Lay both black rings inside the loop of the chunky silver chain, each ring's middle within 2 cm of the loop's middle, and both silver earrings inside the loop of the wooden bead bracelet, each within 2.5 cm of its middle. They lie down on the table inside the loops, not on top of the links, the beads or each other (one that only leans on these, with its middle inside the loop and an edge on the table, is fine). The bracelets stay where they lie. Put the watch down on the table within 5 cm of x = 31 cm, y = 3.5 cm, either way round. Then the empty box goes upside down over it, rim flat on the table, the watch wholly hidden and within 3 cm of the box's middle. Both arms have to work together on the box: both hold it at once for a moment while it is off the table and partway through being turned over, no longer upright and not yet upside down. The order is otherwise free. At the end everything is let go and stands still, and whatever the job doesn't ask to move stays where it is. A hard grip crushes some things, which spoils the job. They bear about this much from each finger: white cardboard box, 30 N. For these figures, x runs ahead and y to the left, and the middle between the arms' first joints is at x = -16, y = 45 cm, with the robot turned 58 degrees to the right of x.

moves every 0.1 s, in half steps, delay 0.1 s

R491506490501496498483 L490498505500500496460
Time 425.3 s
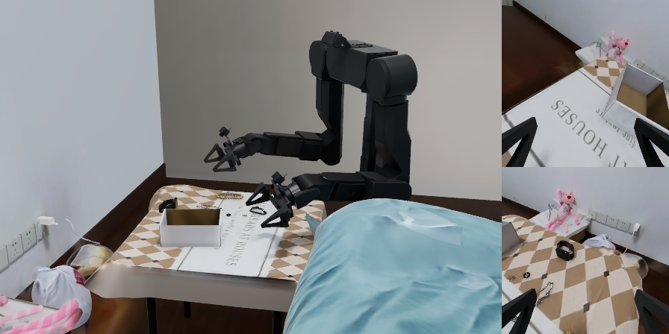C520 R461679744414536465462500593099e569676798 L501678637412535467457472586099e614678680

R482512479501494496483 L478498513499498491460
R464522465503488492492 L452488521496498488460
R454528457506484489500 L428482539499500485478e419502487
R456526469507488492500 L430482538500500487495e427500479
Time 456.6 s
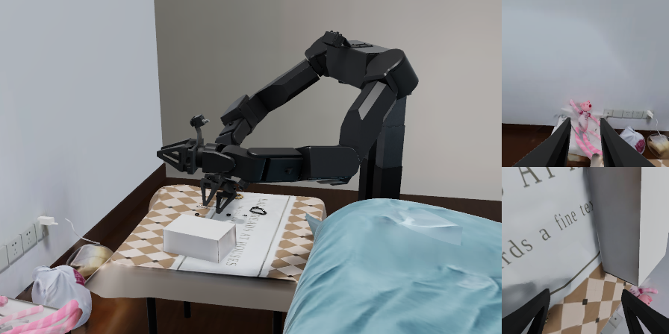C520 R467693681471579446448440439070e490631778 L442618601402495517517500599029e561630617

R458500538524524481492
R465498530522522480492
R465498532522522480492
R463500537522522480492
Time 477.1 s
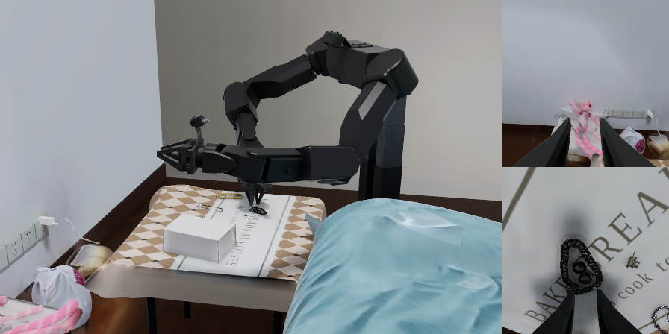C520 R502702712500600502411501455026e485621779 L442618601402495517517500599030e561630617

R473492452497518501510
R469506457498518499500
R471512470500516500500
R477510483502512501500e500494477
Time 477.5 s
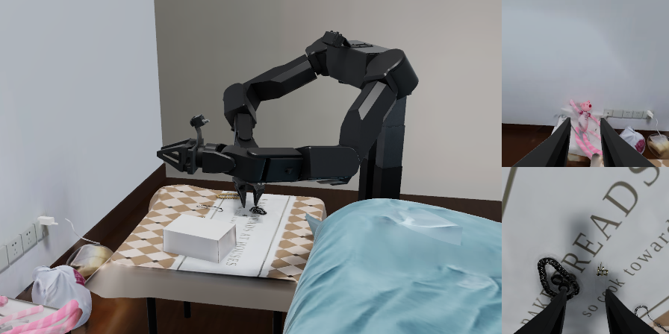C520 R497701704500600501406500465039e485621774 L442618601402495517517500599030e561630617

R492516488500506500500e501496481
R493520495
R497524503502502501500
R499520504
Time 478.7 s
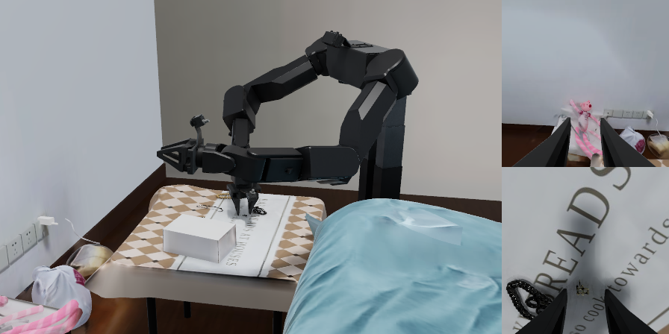C520 R493706700499600500404499472036e485622769 L442618601402495517517500599030e561630617

R509510505501498498492
R508510507503500499492
R504508506502500501494
R503504503
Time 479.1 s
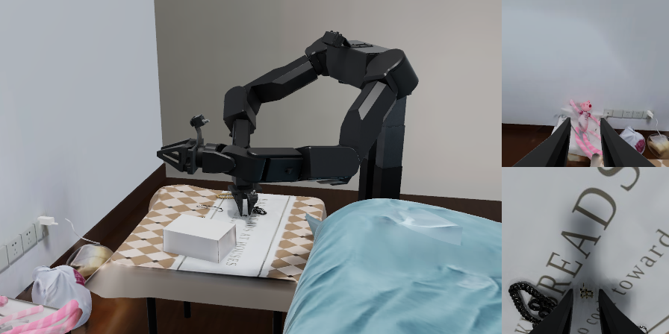C520 R494707700500600500404500471024e486622769 L442618601402495517517500599030e561630617

hold
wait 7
R500500500500500500495
R500500500500500500495
R500500500500500500495
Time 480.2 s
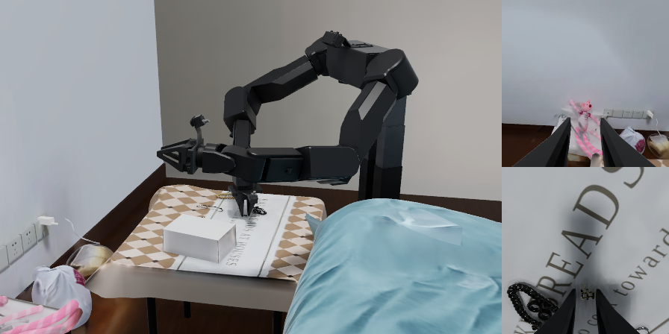C520 R494708701500600501404500471019e486623769 L442618601402495517517500599030e561630617

R500500500500500500495
R500500500500500500495
R500500500500500500495
R500500500500500500495
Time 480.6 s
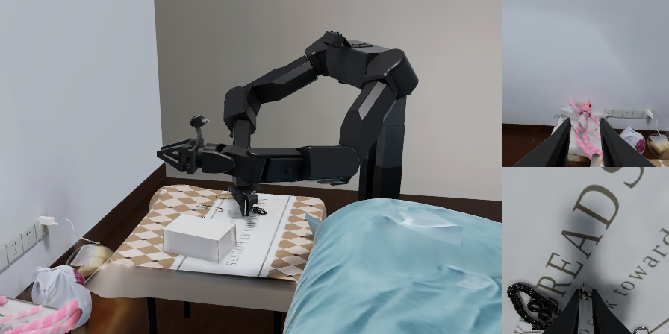C520 R494708701500600501404500471011e486623769 L442618601402495517517500599030e561630617

R500500500500500500495
R500500500500500500495
R500500500500500500495
R505506504
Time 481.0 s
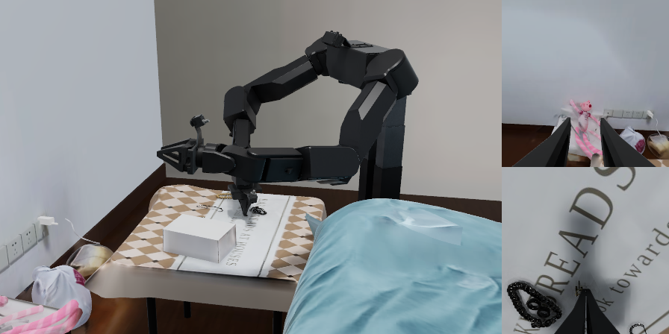C520 R494707700499600500404499471000e486622769 L442618601402495517517500599030e561630617

R505506504
R505506504
R503490503501498498509
R503476503
R492462523500496500500
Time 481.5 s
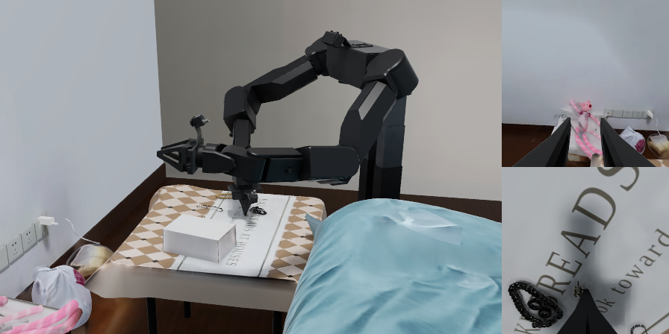C520 R495707701500600501404500471000e485622770 L442618601402495517517500599030e561630617

R475450544497496501500
R455456564497496503500
R453466564497494503500
R460474562497494503500
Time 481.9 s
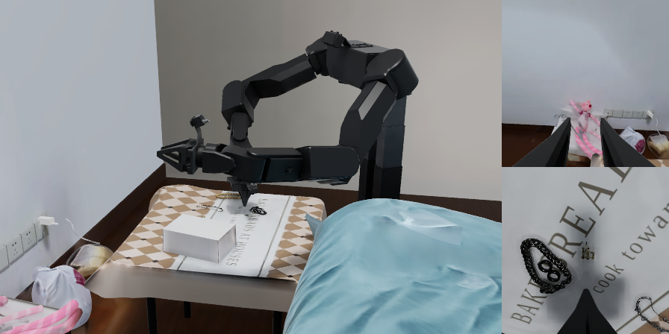C520 R493702711502600502406502466000e484618779 L442618601402495517517500599030e561630617

R470478534498496506500
R467476537498498506500
R464476546497494503500
R457474565497494503500
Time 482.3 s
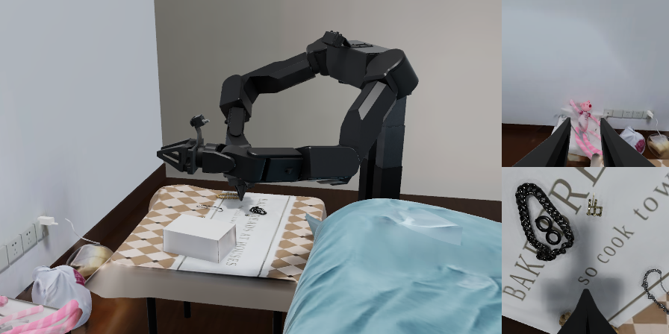C520 R490701721502600502408503461000e483615788 L442618601402495517517500599030e561630617

R457480546500500506500
R465478538498498506500
R470478534494492504500
R465476542498496506500
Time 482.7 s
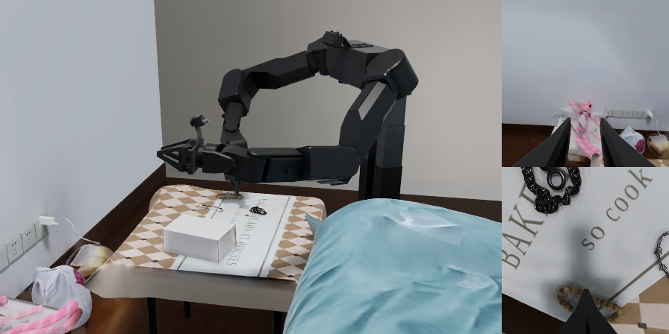C520 R486701732502600501410503457000e483611796 L442618601402495517517500599030e561630617

R461478543500500506500
R473480516e504490525
R476488506e505498517
R478496502495500502500
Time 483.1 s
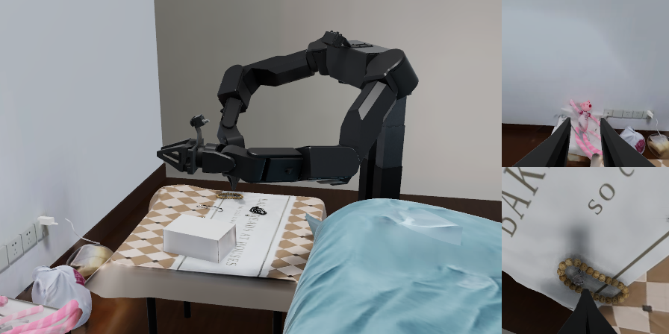C520 R483700739501600502411502455000e484609802 L442618601402495517517500599030e561630617

R481502510
R475498510
R477500504
R481502499
